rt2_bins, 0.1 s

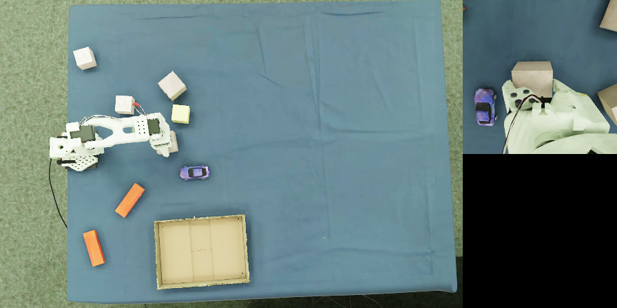R 200 21 33, 1 0 -100, -16 99 0, 52. Camera 343 -103 1113, 3 8 -100, 100 -2 2

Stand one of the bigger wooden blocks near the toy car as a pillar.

0 128 130 129 128 128 130 114
